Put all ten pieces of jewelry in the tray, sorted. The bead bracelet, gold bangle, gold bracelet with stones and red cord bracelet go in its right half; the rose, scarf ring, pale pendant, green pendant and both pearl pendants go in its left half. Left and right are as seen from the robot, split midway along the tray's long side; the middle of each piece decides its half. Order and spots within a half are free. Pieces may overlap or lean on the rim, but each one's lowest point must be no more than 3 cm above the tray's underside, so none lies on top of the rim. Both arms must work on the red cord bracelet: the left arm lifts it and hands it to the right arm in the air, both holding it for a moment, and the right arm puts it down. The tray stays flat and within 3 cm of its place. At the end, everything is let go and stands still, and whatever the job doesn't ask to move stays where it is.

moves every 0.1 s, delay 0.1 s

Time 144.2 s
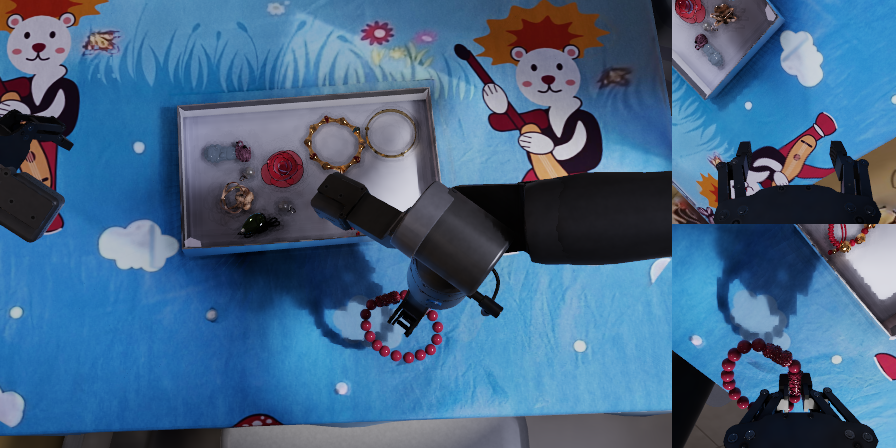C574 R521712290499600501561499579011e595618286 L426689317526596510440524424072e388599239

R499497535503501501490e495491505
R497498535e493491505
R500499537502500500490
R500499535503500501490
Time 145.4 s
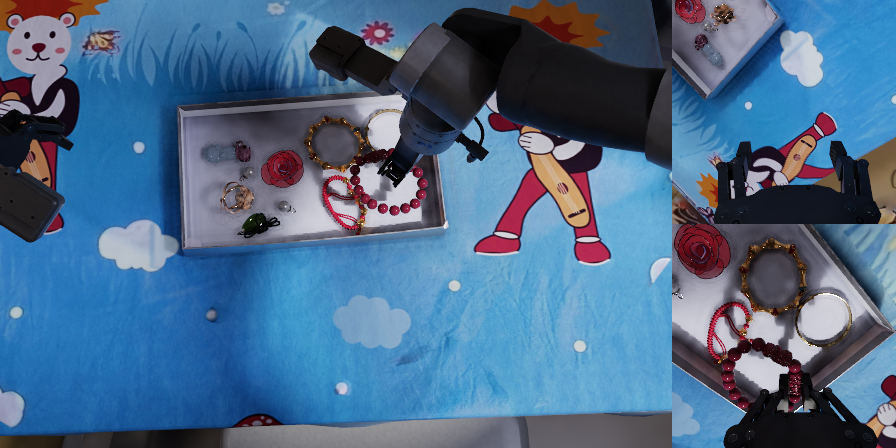C574 R518715329495599511562494579011e585614290 L426689317526596510440524424072e388599239

R502522500
R502513499
R499506500501500501514
R499503499500500501512
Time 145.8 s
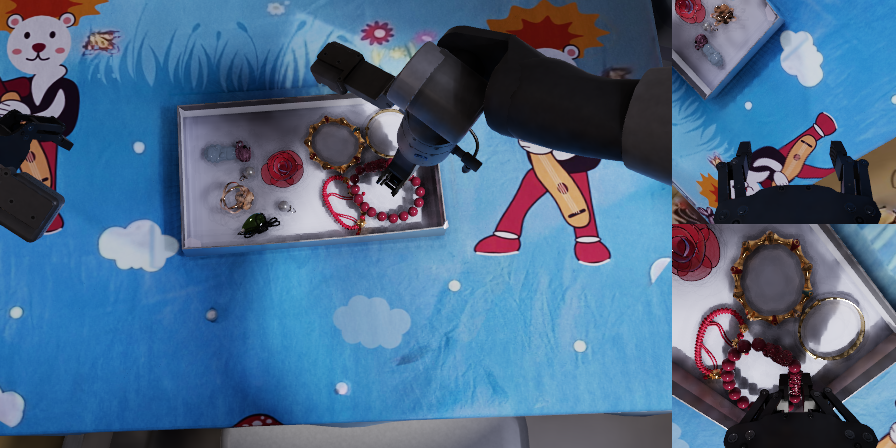C574 R518722329495599512562494579012e582615291 L426689317526596510440524424072e388599239

R500500498500500500509e496492502
R500499499e495490503
R500484501
R499470500
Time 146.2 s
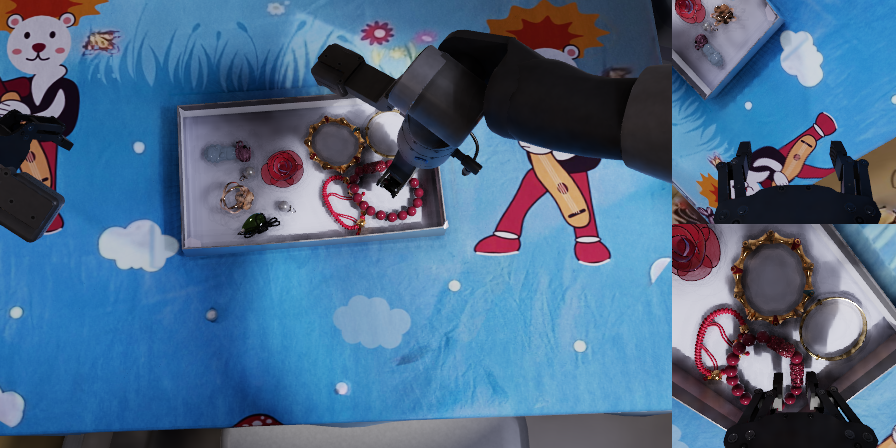C574 R519722329495599511562494578022e582612291 L426689317526596510440524424072e388599239

R508459502500500500540
R517455501500500500540
R530459502501500500537
R536464501501499501519
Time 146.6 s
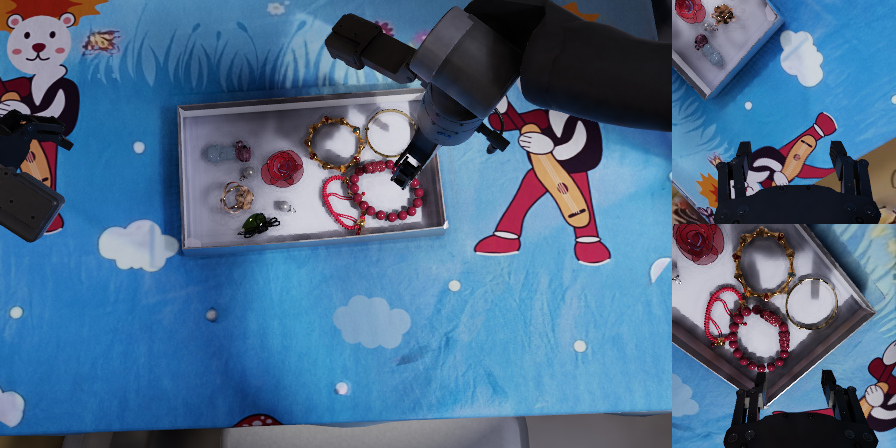C574 R524706329495599511562494578059e589603291 L426689317526596510440524424072e388599239

R540467500500500501508e533466486
R540468500e529465484
R525481501
R508494500
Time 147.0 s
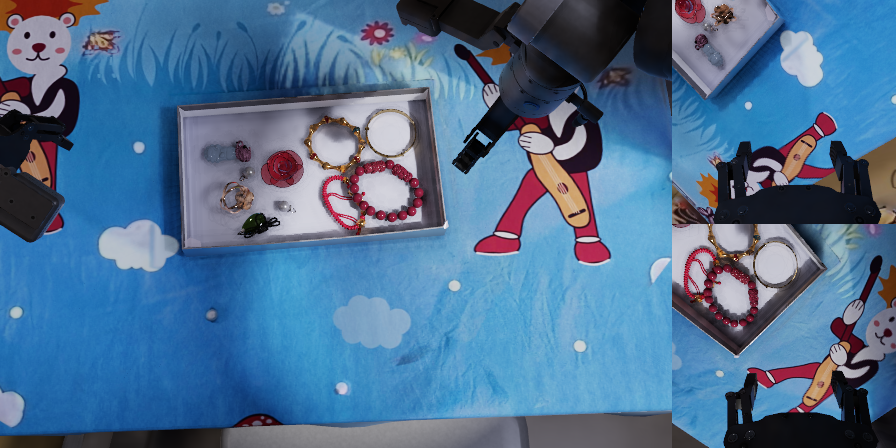C574 R539694330494599512562494578071e602592286 L426689317526596510440524424072e388599239

R499500497
hold
hold
hold
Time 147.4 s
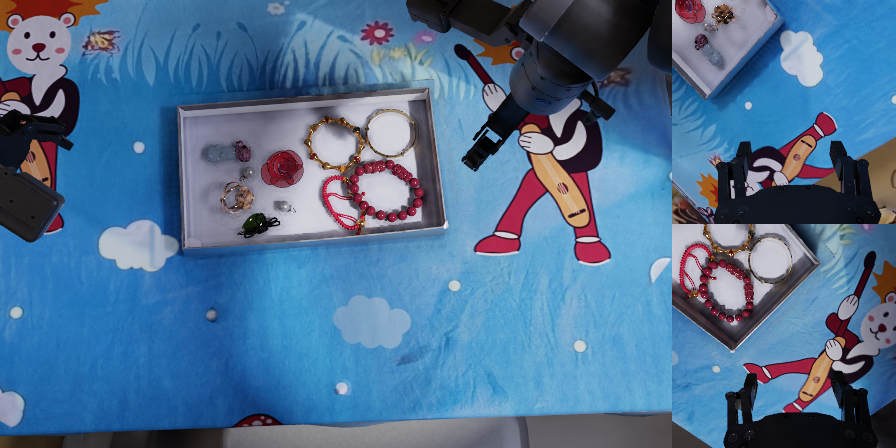C574 R540693330495599512562494578071e603591285 L426689317526596510440524424072e388599239

hold
hold
hold
hold
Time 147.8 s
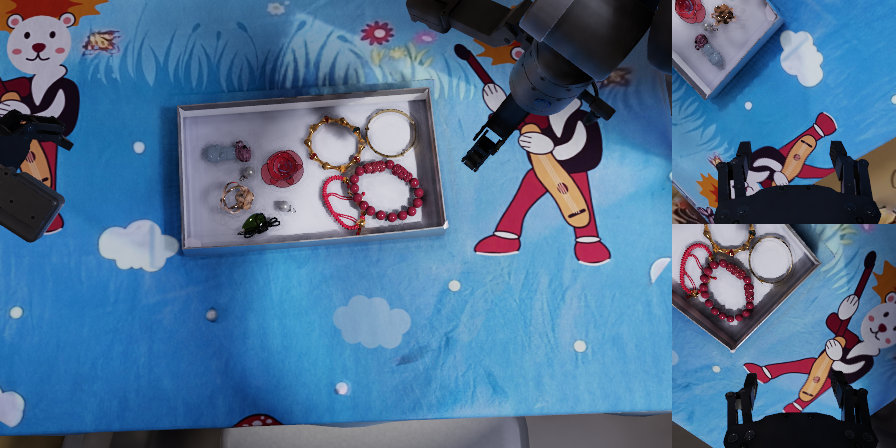C574 R540693330495599512562494578071e603591285 L426689317526596510440524424072e388599239

hold
hold
hold
hold
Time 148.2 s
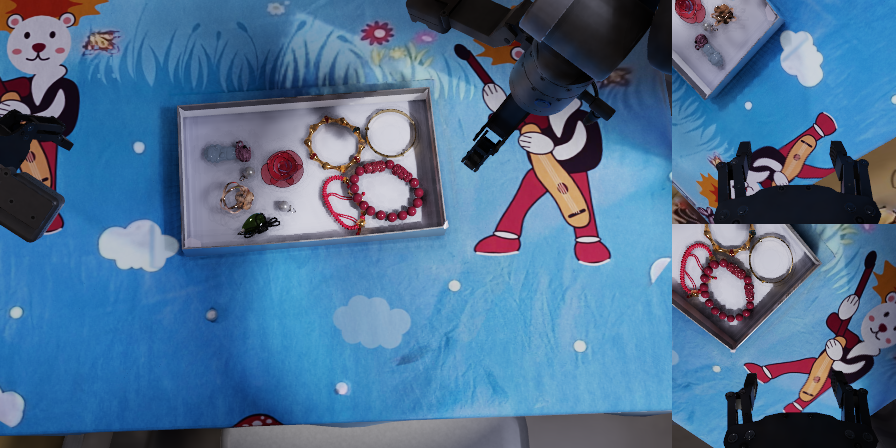C574 R540693330495599511562494578071e603591285 L426689317526596510440524424072e388599239

hold
hold
hold
hold
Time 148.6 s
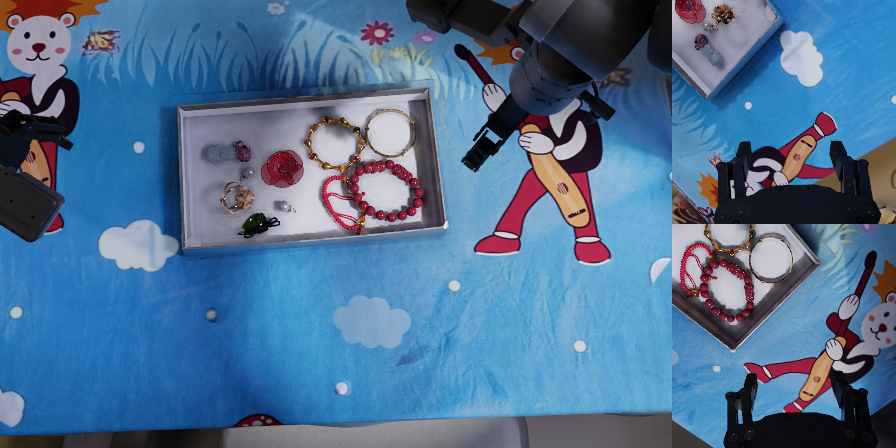C574 R540693330495599511562494578071e603591285 L426689317526596510440524424072e388599239

done
